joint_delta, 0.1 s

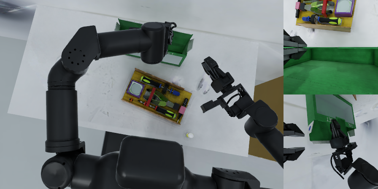R joints -8 -77 36 -123 23 -1 -14, 444 -180 284, 74 67 -10, 15 -1 99, 27. L joints 82 167 72 -80 -129 -52 44, 495 -9 188, -1 -21 -98, 100 -5 0, 3. Camera 153 29 1191, 13 3 -99, 17 -98 0

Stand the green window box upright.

R500500500500500500500499 L501501501502499500502497
